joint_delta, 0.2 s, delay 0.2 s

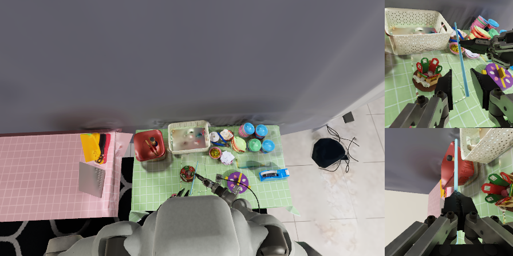R joints -89 52 -3 99 85 -2 -20, 286 -19 199, 61 73 -30, 2 -39 -92, 3. L joints 72 -35 50 -117 -36 -25 -39, 201 40 223, 73 -48 -50, -35 -88 33, 24. Camera 69 -4 1486, 36 0 -93, -4 -100 -1

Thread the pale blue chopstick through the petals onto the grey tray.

R492519504507521507510497 L502500498500500500501501
